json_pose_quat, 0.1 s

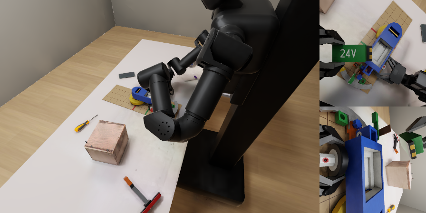R 314 -45 37, 7 87 -48, 99 -10 -5, 72. L 270 106 181, 24 -27 -93, -87 -49 -8, 40. Camera 57 743 851, 21 -65 -73, -95 -31 0
{"right": {"position": [0.314, -0.045, 0.037], "rotation": [0.356, -0.649, -0.567, -0.362], "gripper": 0.072}, "left": {"position": [0.270, 0.106, 0.181], "rotation": [0.055, 0.846, -0.501, 0.174], "gripper": 0.040}}

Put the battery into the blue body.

{"right": {"gripper": 0.031}, "left": {"position": [0.284, 0.087, 0.185], "rotation": [0.065, 0.893, -0.424, 0.135], "gripper": 0.000}}
